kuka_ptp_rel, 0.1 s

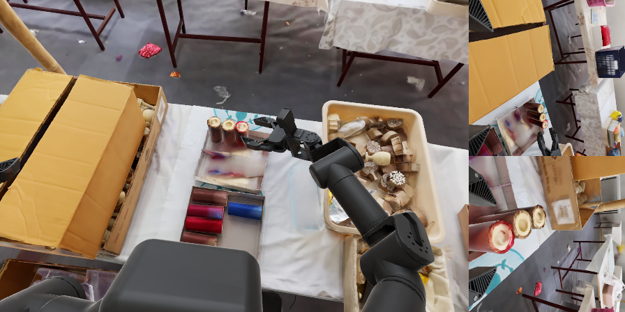R joints -54 -33 66 -69 -44 8 34, 607 -1 117, 34 83 -43, 93 -38 1, 78. L joints 64 49 120 -135 84 76 -42, 266 435 446, 75 -32 -58, -39 -92 1, 108. Camera 99 -52 923, 44 9 -89, 20 -98 0

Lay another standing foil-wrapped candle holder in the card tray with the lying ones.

R: PTP_REL {A1 0.09, A2 2.25, A3 0.25, A4 3.55, A5 0.78, A6 -1.59, A7 0.49}
